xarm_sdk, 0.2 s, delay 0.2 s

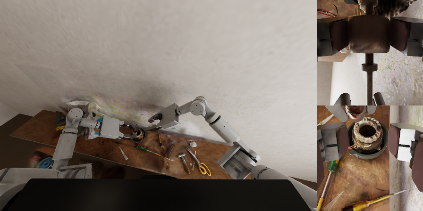R 521 79 244, 11 70 -71, 99 -16 0, 63. L 511 206 142, 16 -75 -64, 98 18 4, 43. Base. Camera 62 1 960, 69 0 -73, 0 -100 0
right.set_servo_cartesian([520.7, 79.3, 244.2, -179.9, -45.1, 80.6])
right.set_gripper_position(533)
left.set_servo_cartesian([511.1, 205.9, 141.7, 176.8, 49.9, 97.7])
left.set_gripper_position(362)
base.move(0.0, 0.0, 0.0)

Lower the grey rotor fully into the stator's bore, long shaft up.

right.set_servo_cartesian([523.0, 111.2, 231.4, -179.8, -44.4, 80.8])
right.set_gripper_position(512)
left.set_servo_cartesian([530.0, 195.5, 143.9, 176.3, 63.8, 97.3])
left.set_gripper_position(359)
